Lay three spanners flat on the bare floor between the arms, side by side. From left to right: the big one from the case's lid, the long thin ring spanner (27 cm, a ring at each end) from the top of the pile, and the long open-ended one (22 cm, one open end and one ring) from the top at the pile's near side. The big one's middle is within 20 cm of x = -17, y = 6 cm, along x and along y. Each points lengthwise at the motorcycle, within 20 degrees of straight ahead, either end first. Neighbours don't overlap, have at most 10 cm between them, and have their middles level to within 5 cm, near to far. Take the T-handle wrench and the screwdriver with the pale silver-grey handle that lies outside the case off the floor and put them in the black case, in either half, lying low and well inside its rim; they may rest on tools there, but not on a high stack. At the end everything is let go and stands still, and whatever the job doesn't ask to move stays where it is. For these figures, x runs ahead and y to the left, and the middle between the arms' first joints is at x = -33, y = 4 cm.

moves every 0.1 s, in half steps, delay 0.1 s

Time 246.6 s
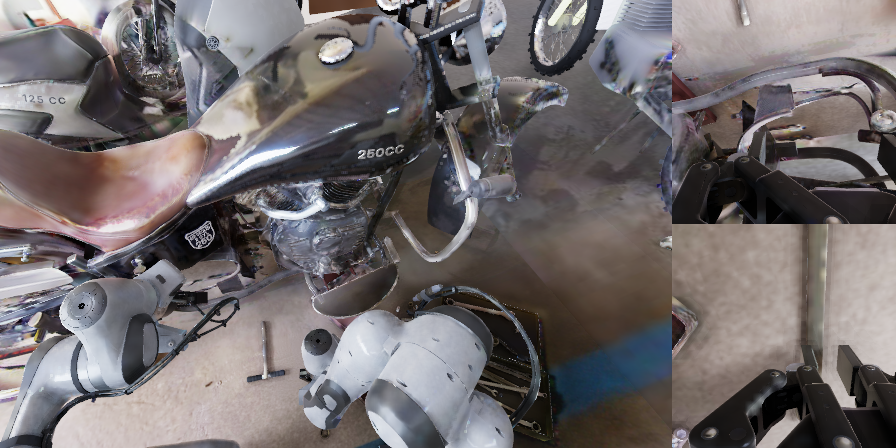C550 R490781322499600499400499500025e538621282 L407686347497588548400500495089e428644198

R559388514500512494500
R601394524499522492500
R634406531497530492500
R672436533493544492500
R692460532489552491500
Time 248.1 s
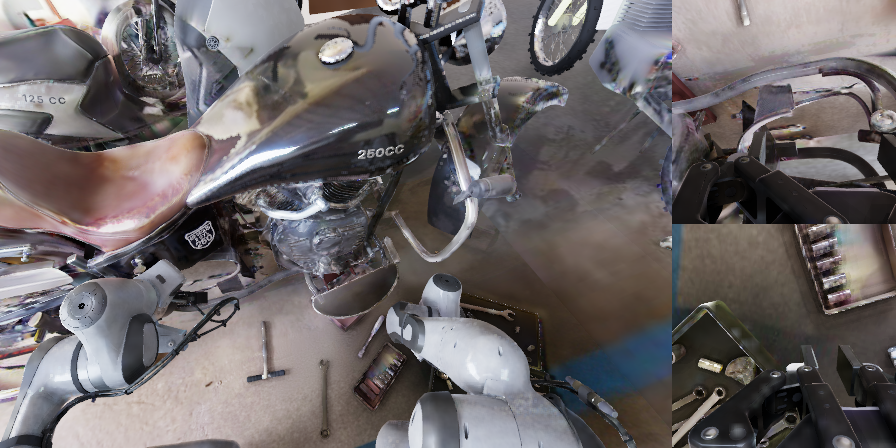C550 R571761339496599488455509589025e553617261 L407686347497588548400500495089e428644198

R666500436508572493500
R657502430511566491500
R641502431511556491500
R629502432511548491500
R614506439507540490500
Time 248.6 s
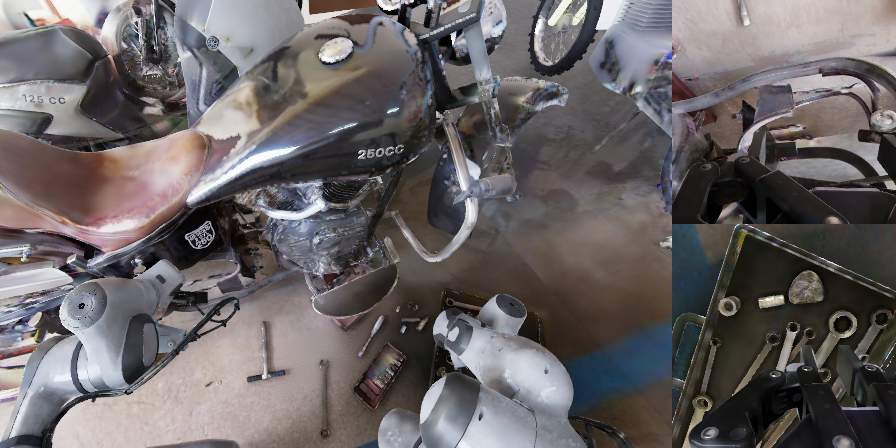C550 R602761329495600496498504600025e556617260 L407686347497588548400500495089e428644198

R606512443505534492500
R589530452502528494500
R579544459500522496500
R558558472498516498500
R541566479496512498500
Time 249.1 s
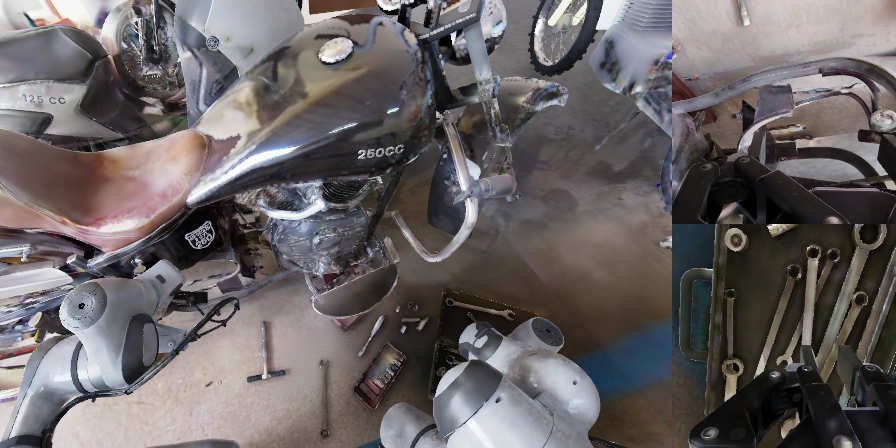C550 R619763321499600502519499598025e559617263 L407686347497588548400500495089e428644198

R525564488496506500500
R514558493
R508544495
R506530498
R504518500
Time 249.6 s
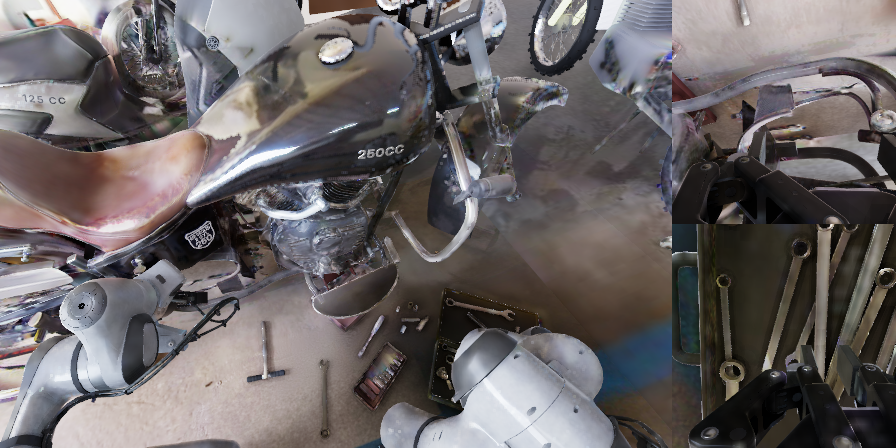C550 R623773319500600500524500597025e567618273 L407686347497588548400500495089e428644198

R502510500
R500506500
hold
hold
hold
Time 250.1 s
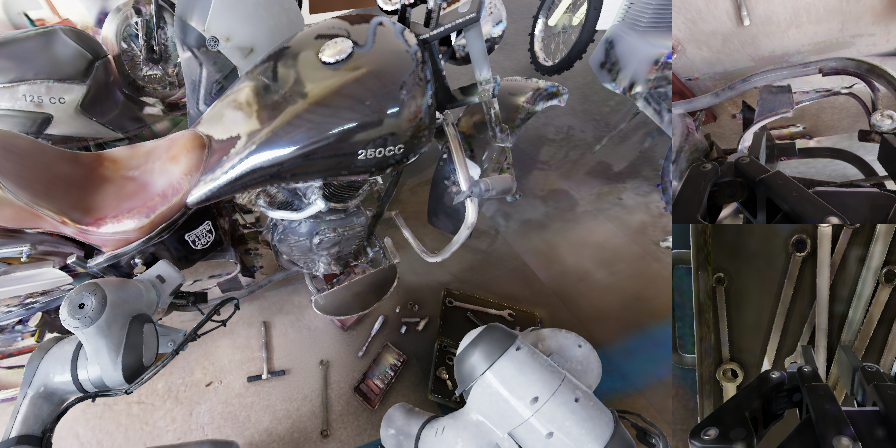C550 R623774319500600499525500597025e569619275 L407686347497588548400500495089e428644198

hold
hold
hold
hold
hold
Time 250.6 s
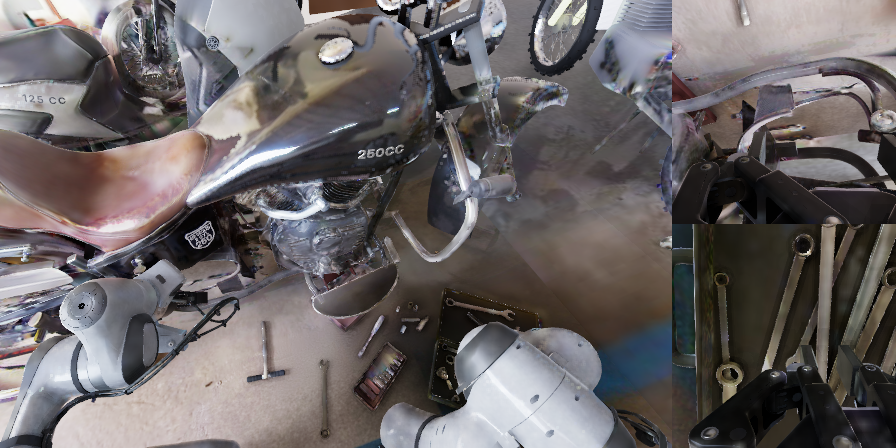C550 R623775319499600500523500597025e569619275 L407686347497588548400500495089e428644198

hold
R496502502
R492504503
R488508503
R488512503
R488514501
R490514499
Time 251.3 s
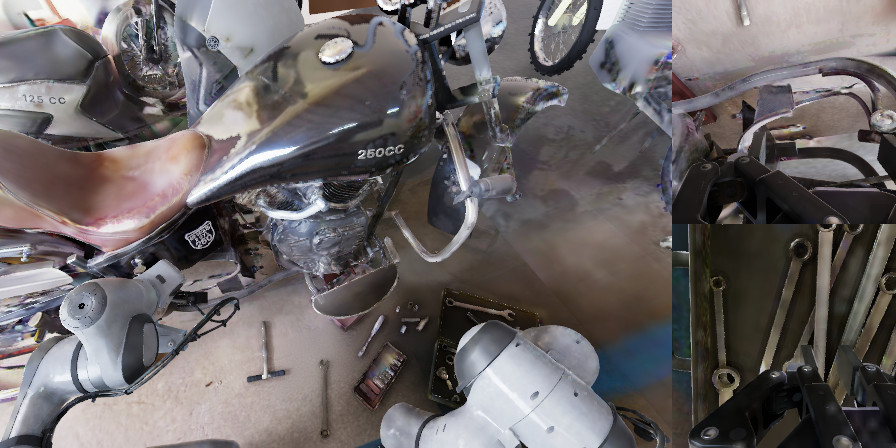C550 R623776319499600500523500597025e570619276 L407686347497588548400500495089e428644198

R492514497
R492512497
R494512498
R494510498
R494510500
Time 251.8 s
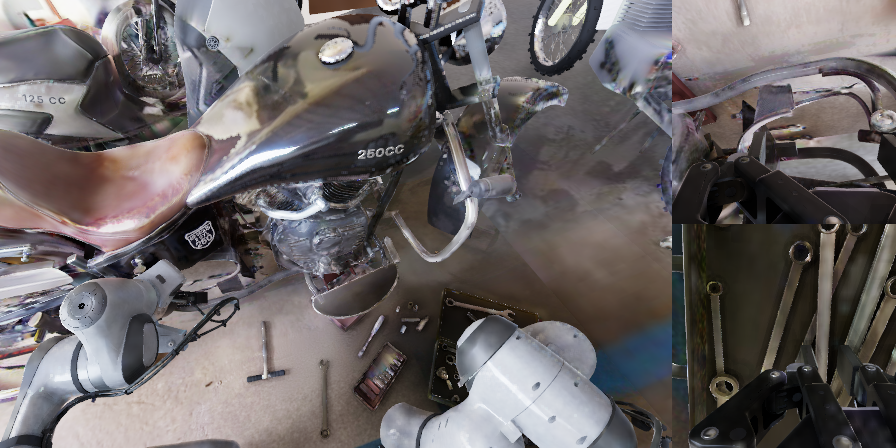C550 R622778319499600500523500597025e571620279 L407686347497588548400500495089e428644198

R494510500
R494512498
R492514497
R500500500
R500500500500500500500
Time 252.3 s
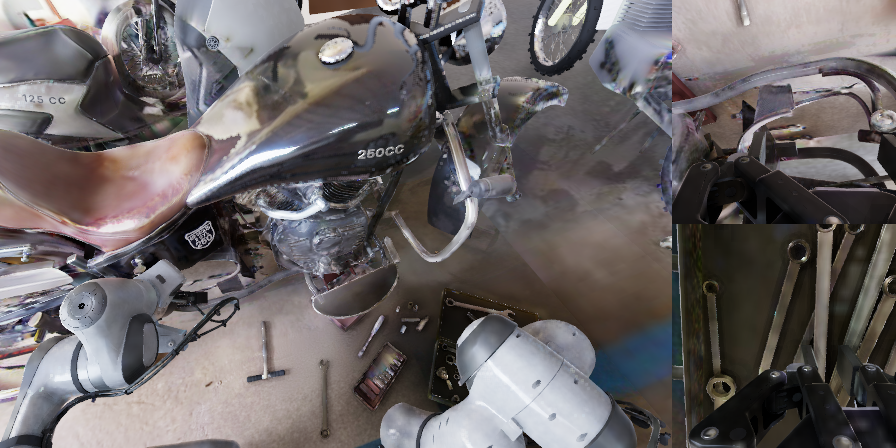C550 R622778320500600501523499597025e571620279 L407686347497588548400500495089e428644198

hold
hold
hold
R500498500
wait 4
R500498500500500500475
R500498500500500500475
R500498498500500500479
R498498498500500500489
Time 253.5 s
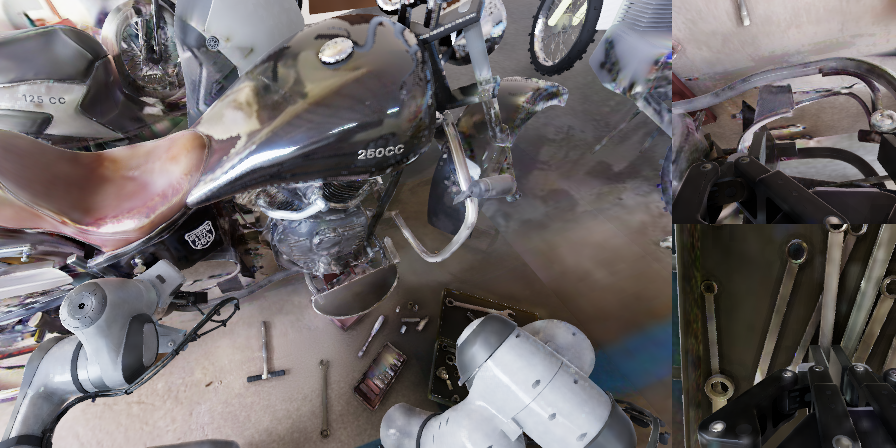C550 R622778320500600501523499597011e571620279 L407686347497588548400500495089e428644198

R498498498500500500491
R498498498500500500491
R500498496500500500491
R500498496
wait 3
R498484498
R498472498
R496446500
R496422500
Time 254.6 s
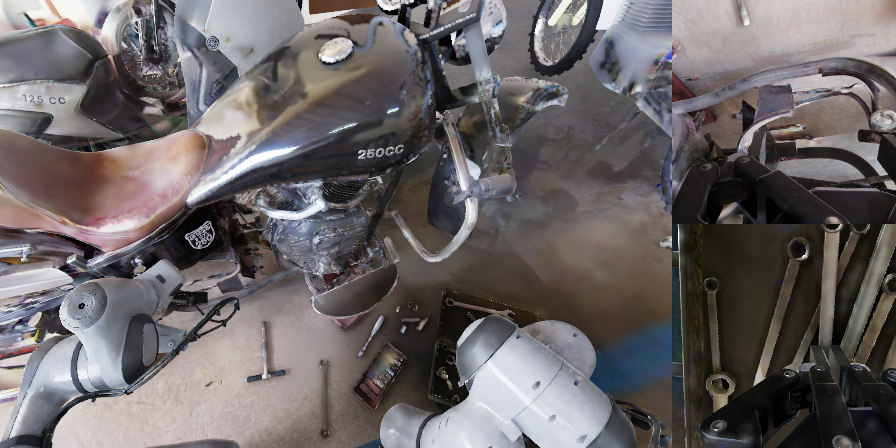C550 R623777320500600501522499598010e570620277 L407686347497588548400500495089e428644198

R478400507500496500491
R459386511500492500491
R418398525498484502491
R379418536498476502491
R343448548496466502491
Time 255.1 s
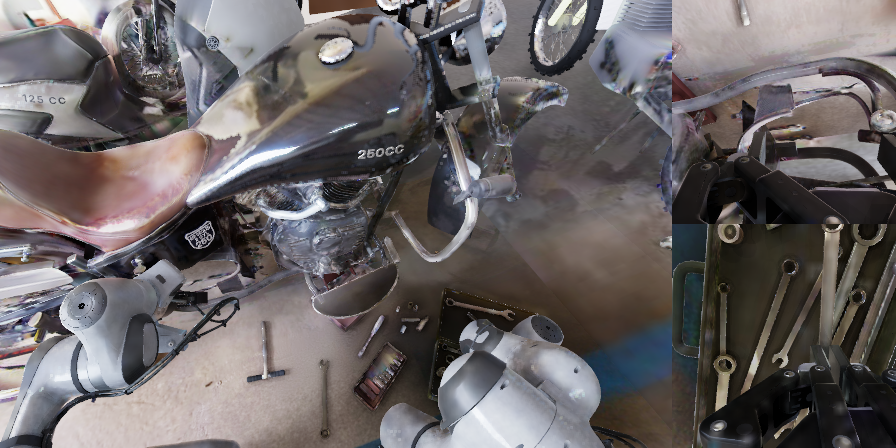C550 R618763324498600500514500599010e560617264 L407686347497588548400500495089e428644198

R324472551494460502491
R318486551492454501491
R318492551490450501491
R321492547490446501491
R321492543488442501491
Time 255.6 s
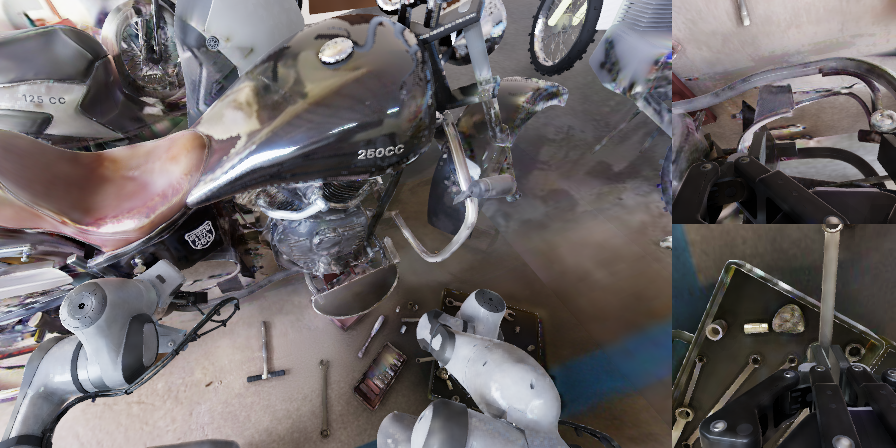C550 R586758335498600496482503598010e552618254 L407686347497588548400500495089e428644198

R320494523490438501491
R319492509490436499491
R321492485492432499491
R324492465494430500491
R327490449498428500491
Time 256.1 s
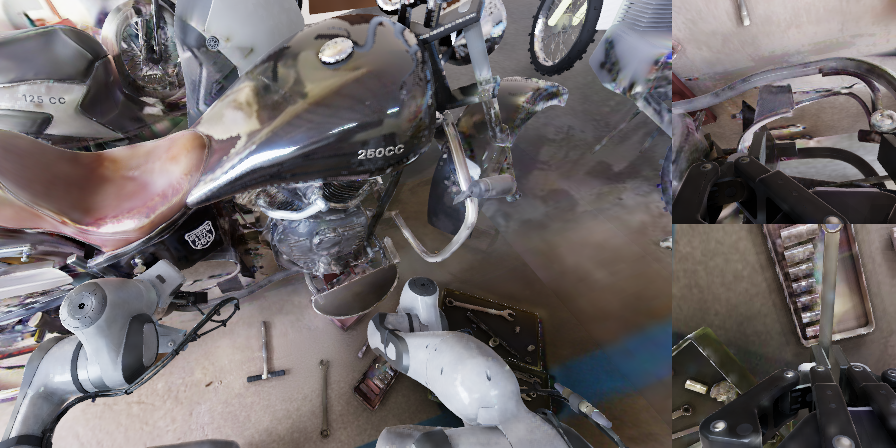C550 R551759339501600491443508582010e552618253 L407686347497588548400500495089e428644198

R330490439502428500491
R332492433504428502491
R334492433506430502491
R340494426506434502491
R345496420508436505491
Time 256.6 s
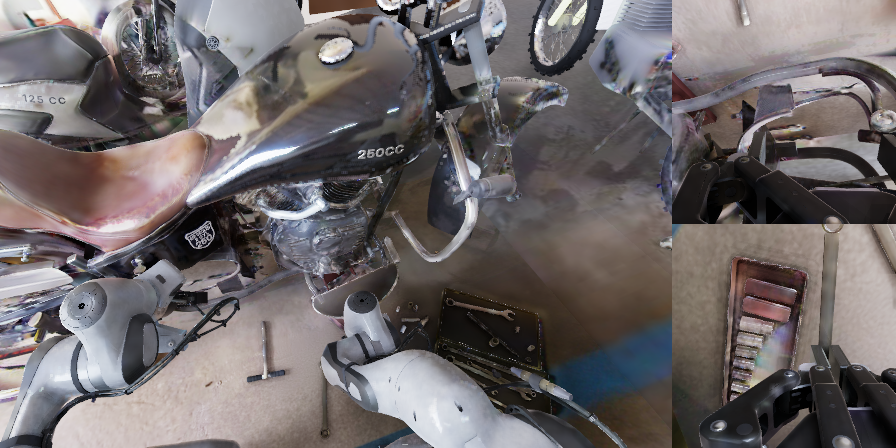C550 R518758328504600493412507547010e553618249 L407686347497588548400500495089e428644198

R353502416508442506491
R363508413508448506491
R377524416506456506491
R387538421504462506491
R404560434502468504491
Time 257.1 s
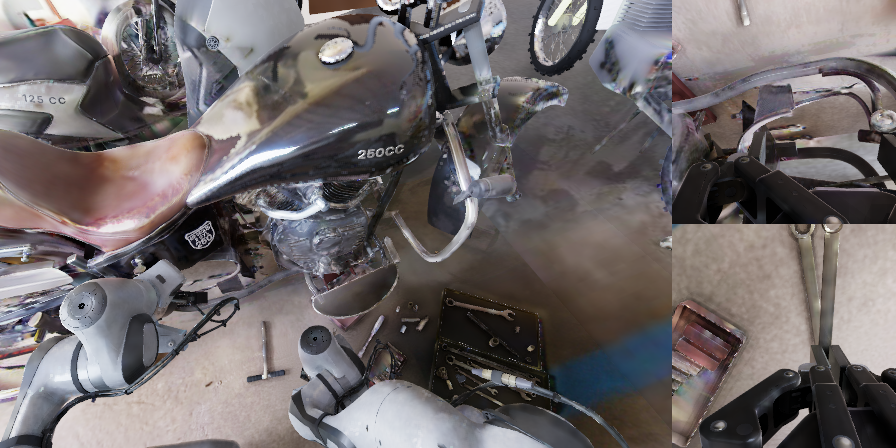C550 R492759312502600499401502513010e554619249 L407686347497588548400500495089e428644198

R417576443500474504491
R437588458498482502491
R450594469496488502491
R465590482494494500491
R473584488494498502491
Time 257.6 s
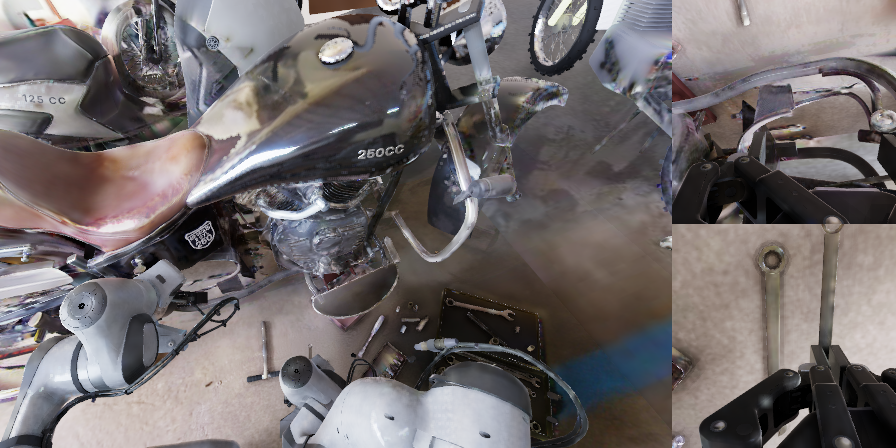C550 R482771303501600502400501496010e544618261 L407686347497588548400500495089e428644198

R476570492494502502491
R476558492494504502491
R478542493494504504491
R480530497496506504491
R482518499498506504491
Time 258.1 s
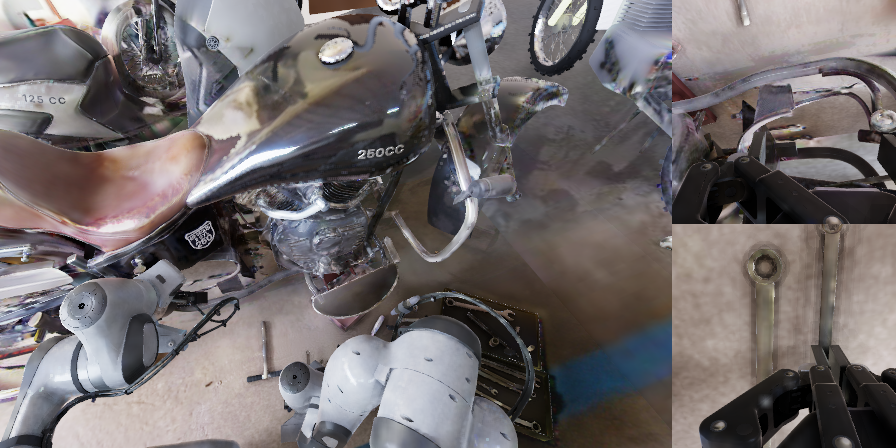C550 R480781302501600500400501493010e535620278 L407686347497588548400500495089e428644198

R484510499
R484504497
R484502495
R486502495
R486502495
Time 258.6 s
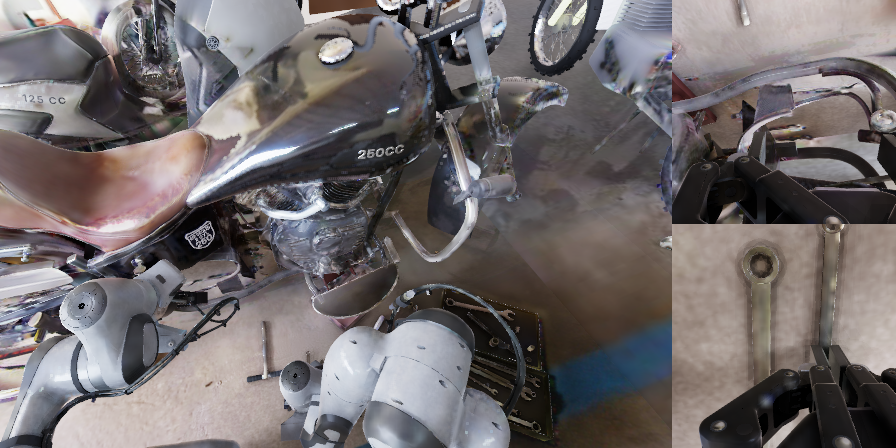C550 R480783303501600500400501494010e533622282 L407686347497588548400500495089e428644198

R488502495
R488502495
R488502495
R488502495
R488502495
R488502495
R492502497
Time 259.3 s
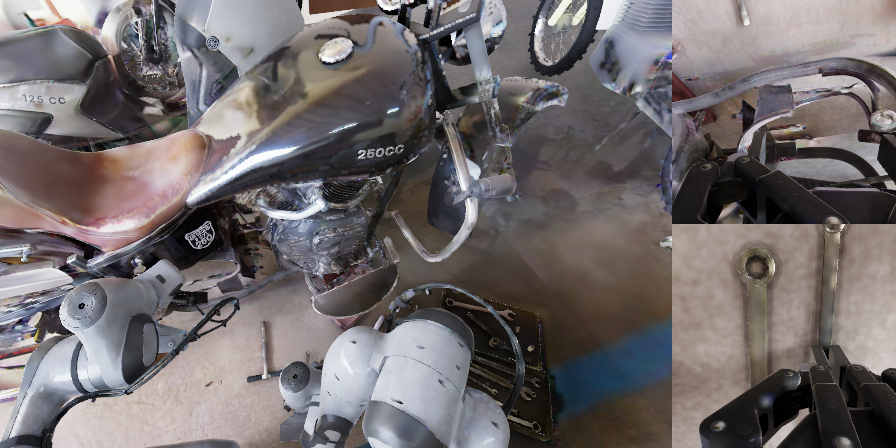C550 R479783302500600500400500495010e533622282 L407686347497588548400500495089e428644198

R494502498
R496502498
R496502498
R496502498
R496502498
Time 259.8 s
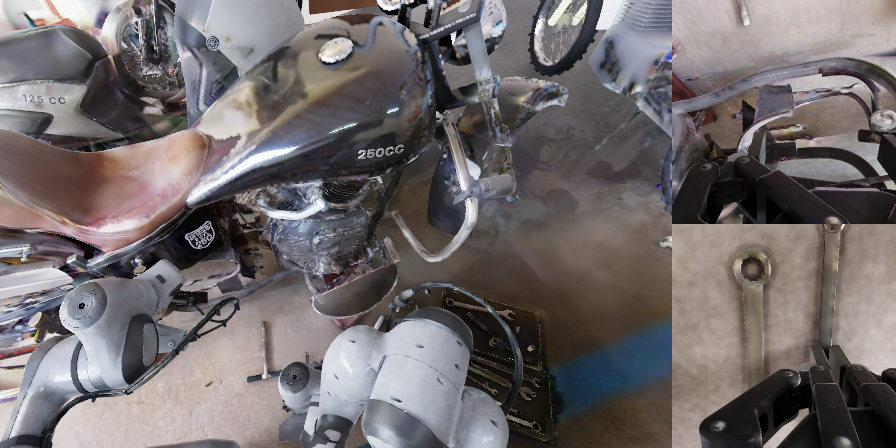C550 R479783302500600500400500495010e533622282 L407686347497588548400500495089e428644198

R496502498
hold
hold
hold
hold
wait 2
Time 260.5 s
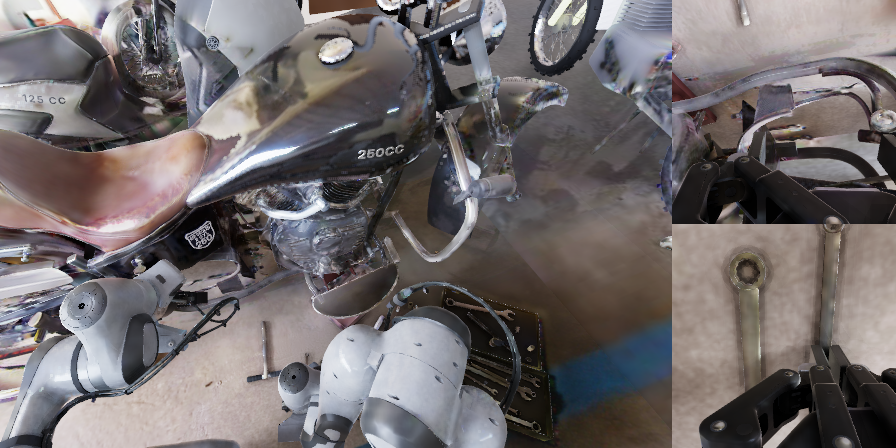C550 R478783302500600500400500496010e532622283 L407686347497588548400500495089e428644198

hold
R502498502500500500526
R502498502500500500526
R502496502500500500524
R502496502500500498515
R502486502500500498505
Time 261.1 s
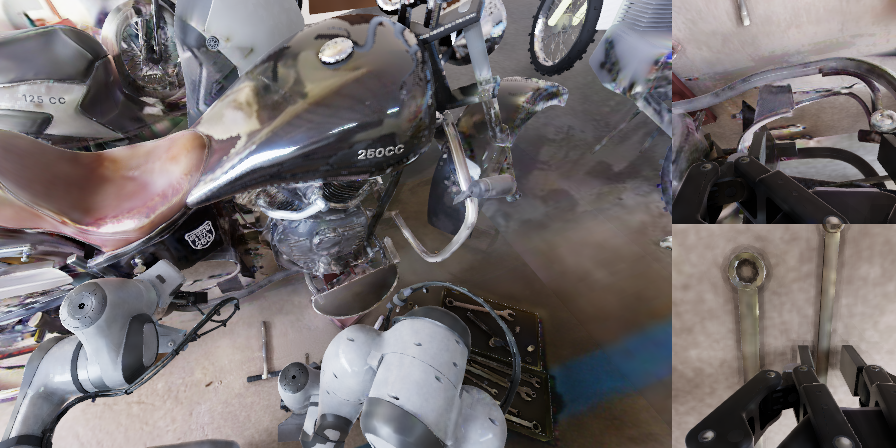C550 R478783302500600500400500496033e533622282 L407686347497588548400500495089e428644198

R504474500
R504452502
R510432507502494498500
R500414526502490496500
R487406543502488496500
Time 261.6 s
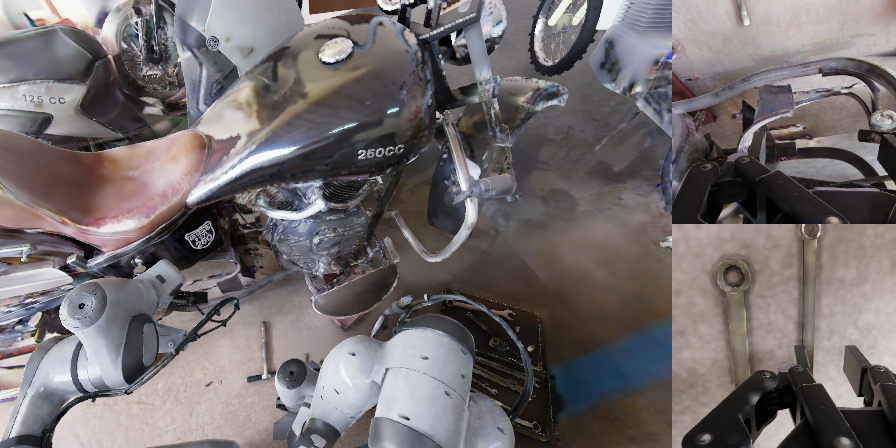C550 R475779302498600498400498498035e534621278 L407686347497588548400500495089e428644198

R458418567500486498500
R433436582496486500500
R418464595494484500500
R411486605492482497500
R409504602490482495500
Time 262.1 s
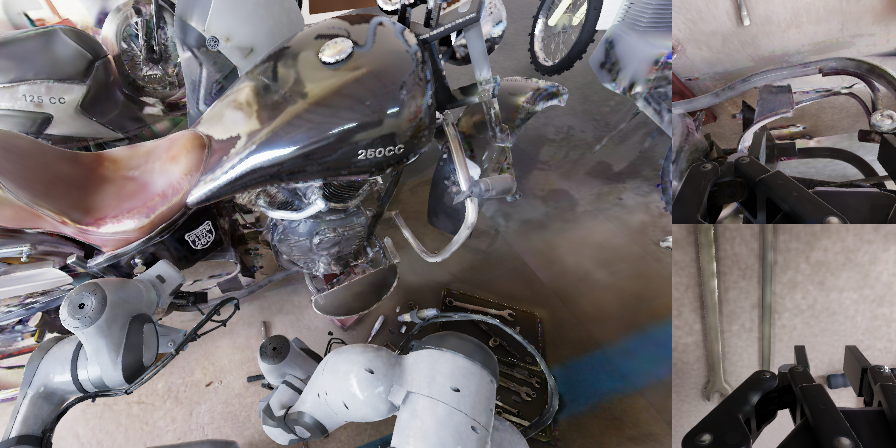C550 R464765315496600501400497491035e537619272 L407686347497588548400500495089e428644198

R408514596490486495500
R412518587492488494500
R417516577494490494500
R426520565497492492500
R434522558499494492500
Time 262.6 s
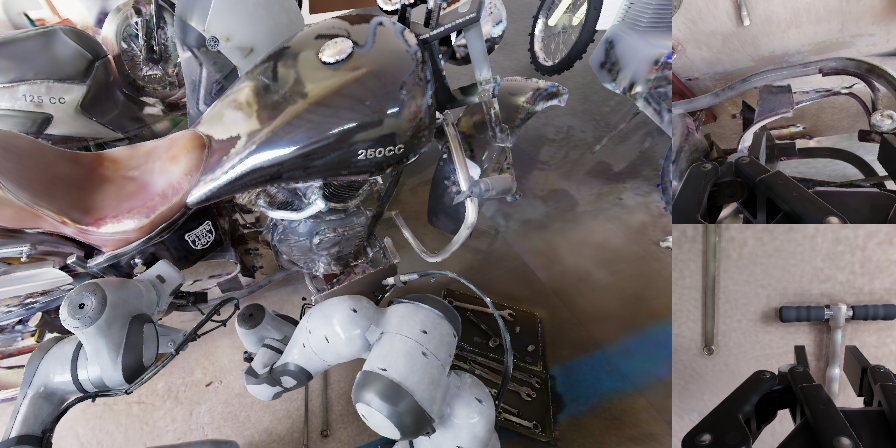C550 R448766333497600501402497482035e530625291 L407686347497588548400500495089e428644198

R451534541499496492500
R466544528496496494500
R483548513496498494500
R492546505496498494500
R496534502
